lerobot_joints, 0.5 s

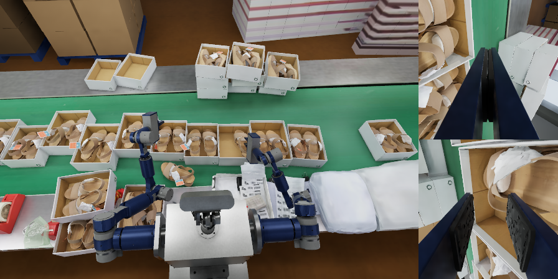R joints -65 71 73 -122 12 90 117, 563 -262 166, 78 7 -62, -63 5 -78, 27. L joints -130 -118 94 -104 14 94 -88, 646 236 279, 76 -25 -60, 62 0 78, 0. Camera -175 10 1300, 56 -3 -83, -5 -100 1
{"right_j1.pos": -65.2, "right_j2.pos": 71.1, "right_j3.pos": 73.4, "right_j4.pos": -121.9, "right_j5.pos": 12.0, "right_j6.pos": 89.6, "right_j7.pos": 116.5, "right_grip.pos": 32, "left_j1.pos": -130.0, "left_j2.pos": -117.9, "left_j3.pos": 94.2, "left_j4.pos": -104.1, "left_j5.pos": 13.7, "left_j6.pos": 93.8, "left_j7.pos": -87.5, "left_grip.pos": 0}

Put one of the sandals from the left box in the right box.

{"right_j1.pos": -65.2, "right_j2.pos": 71.1, "right_j3.pos": 73.4, "right_j4.pos": -121.9, "right_j5.pos": 12.0, "right_j6.pos": 89.6, "right_j7.pos": 116.5, "right_grip.pos": 32, "left_j1.pos": -116.7, "left_j2.pos": -112.1, "left_j3.pos": 94.4, "left_j4.pos": -102.3, "left_j5.pos": 8.0, "left_j6.pos": 83.5, "left_j7.pos": -78.4, "left_grip.pos": 0}
